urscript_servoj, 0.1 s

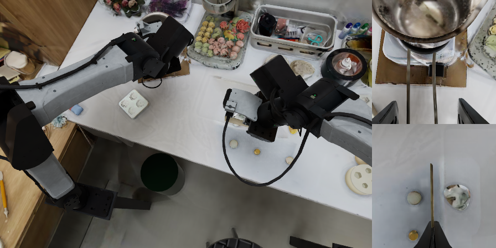R joints 49 111 93 -50 -12 -33, 275 -35 129, 8 42 -91, 99 -11 4, 1. L joints -34 110 89 -47 -31 -52, 415 228 136, 55 25 -79, 42 -91 0, 53. Camera 47 -5 742, 30 19 -94, 22 -97 -12
servoj([0.8527, 1.9342, 1.6222, -0.8694, -0.2148, -0.5822]) # right
rq_move(253) # right
servoj([-0.5871, 1.9185, 1.5469, -0.8170, -0.5445, -0.9145]) # left
rq_move(116) # left

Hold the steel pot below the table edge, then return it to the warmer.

rq_move(255) # right
servoj([-0.5646, 1.9421, 1.5186, -0.7737, -0.5194, -0.8851]) # left
rq_move(117) # left
